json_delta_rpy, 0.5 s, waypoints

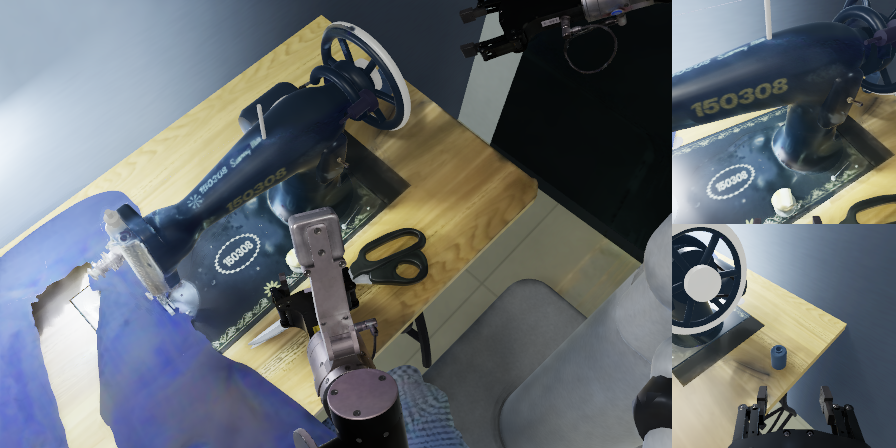R 419 -118 113, 65 60 -47, 68 -73 1, 51. L 331 254 50, 72 -37 -59, -45 -89 0, 49. Camera 93 433 783, 33 -31 -89, -69 -73 0

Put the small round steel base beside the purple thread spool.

{"right": {"position": {"x": 0.1, "y": 0.2, "z": 0.2}, "grip": 0.74}, "left": {"position": {"x": 37.1, "y": -16.4, "z": -34.0}, "rotation": {"roll": 0.1, "pitch": -0.1, "yaw": -0.2}, "grip": 0.68}}
